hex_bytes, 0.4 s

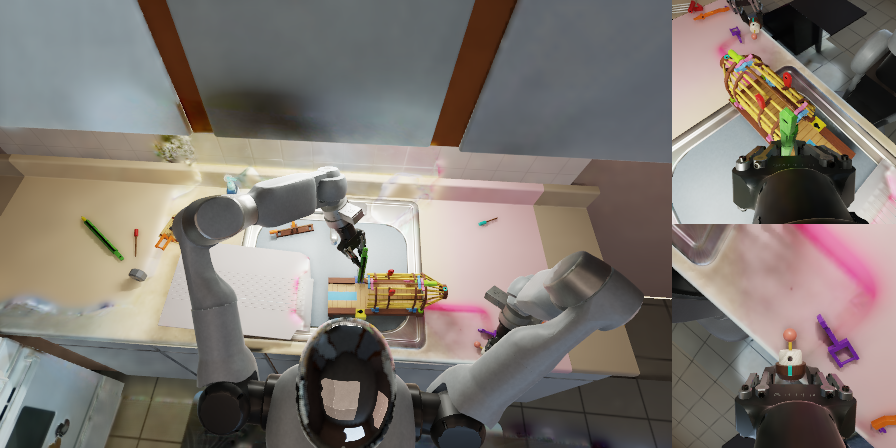R 477 1205 276, -3 96 -28, 78 20 59, 43. L 89 1074 513, 37 87 -34, -69 1 -73, 19. Camera 1228, 1 85 52, 100 -1 0

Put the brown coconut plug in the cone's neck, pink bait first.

8057CA5F37C580277DFFF800800800800800800FFF
